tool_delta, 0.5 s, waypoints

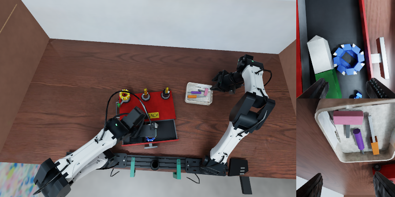R 378 819 424, -46 87 17, -34 1 -94, 54. L -2 816 148, 49 87 3, 1 3 -100, 36. Camera 931, 1 92 38, 100 -1 0

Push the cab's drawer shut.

R500500500500500500499 L492558523502481490484
